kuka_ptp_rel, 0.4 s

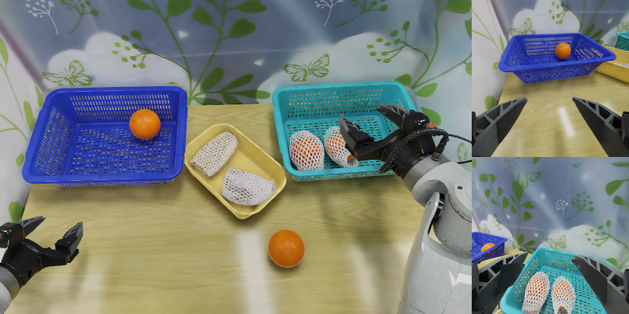R joints -94 -80 124 -128 2 48 48, 461 -306 253, 93 26 -24, 26 -96 -3, 79. L joints 119 -78 -124 -133 0 48 -47, 354 308 111, 78 -21 -58, -25 -97 1, 79. Camera 92 -27 772, 50 -5 -86, -10 -100 0

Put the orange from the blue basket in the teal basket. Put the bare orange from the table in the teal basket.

R: PTP_REL {A1 -4.09, A2 4.68, A3 0.63, A4 -0.51, A5 1.20, A6 1.13, A7 5.85}
L: PTP_REL {A1 -7.71, A2 8.45, A3 1.57, A4 5.51, A5 -3.10, A6 4.41, A7 -5.50}
